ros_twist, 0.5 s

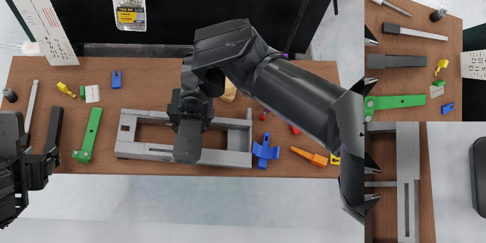R 495 -20 155, 1 6 -100, 4 100 6, 29. L 420 283 150, 64 3 -77, 4 -100 0, 45. Camera 144 -27 936, 42 2 -91, 5 -100 0

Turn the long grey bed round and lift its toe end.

right_twist: {linear: {x: 0.001, y: 0.003, z: -0.059}, angular: {x: 0.00, y: 0.00, z: 0.02}}
right_gripper: {position: 0.028}
left_twist: {linear: {x: 0.000, y: 0.000, z: 0.000}, angular: {x: 0.00, y: 0.00, z: 0.00}}
left_gripper: {position: 0.044}
